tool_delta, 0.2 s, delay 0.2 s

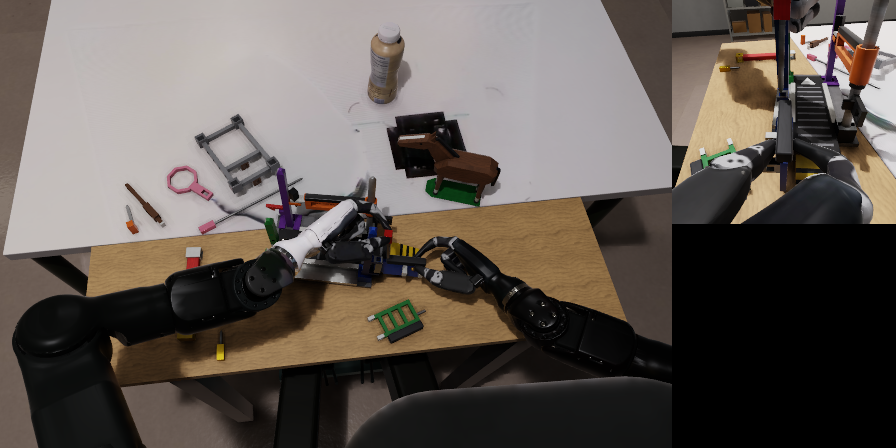R 133 789 320, -94 33 6, 7 2 100, 12, tips -1 98 169, -1 134 177, -14 100 120, -32 100 120, -50 102 118. L 79 689 325, 96 24 -12, 11 2 99, 10, tips -1 105 161, -4 136 172, 7 102 116, 26 106 115, 44 111 111. Camera 872, 0 90 45, 100 0 0

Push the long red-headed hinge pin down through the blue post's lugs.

R500500500500500500488t500500500r500500500 L511500500500501499490i500500500
